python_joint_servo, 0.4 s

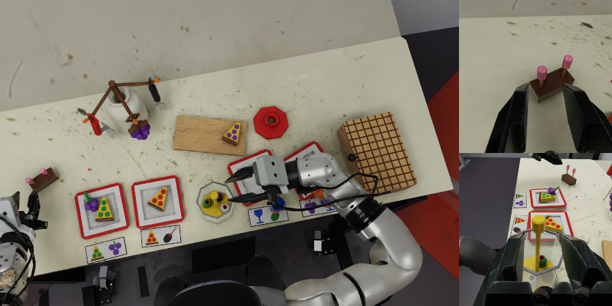R joints -30 -70 24 -15 56 4 60, 229 -63 146, 2 95 -31, 100 -2 0, 30. L joints -43 98 -86 6 -103 -25 -7, 314 344 75, 90 -3 -44, -4 -100 0, 27. Camera 68 -26 935, 28 -6 -96, -20 -98 0
right.servo_j([-0.524, -1.223, 0.414, -0.266, 0.977, 0.073, 1.044])
right.gripper.move(0.030)
left.servo_j([-0.754, 1.709, -1.501, 0.113, -1.805, -0.435, -0.126])
left.gripper.move(0.027)

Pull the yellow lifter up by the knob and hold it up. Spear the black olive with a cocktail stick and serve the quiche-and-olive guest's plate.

right.servo_j([-0.528, -1.216, 0.422, -0.280, 0.967, 0.084, 1.030])
left.servo_j([-0.760, 1.696, -1.498, 0.132, -1.805, -0.426, -0.134])
left.gripper.move(0.030)
